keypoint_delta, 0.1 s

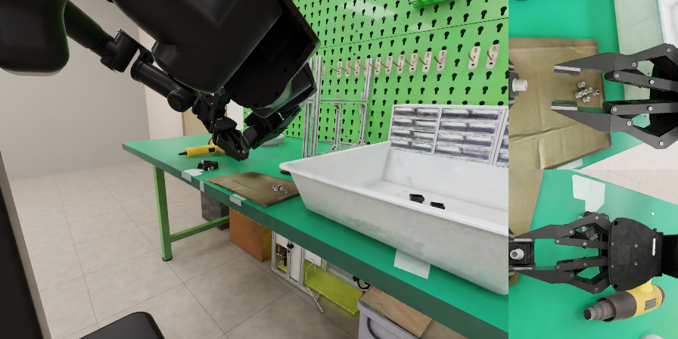R -14 142 766, -36 61 71, 78 -21 58, 23. L -38 179 810, 59 60 -55, -76 17 -63, 24. Camera 255, 0 27 96, 100 0 0

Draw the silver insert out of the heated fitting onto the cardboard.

R499506514497502494487507490 L500500500519495514483503485
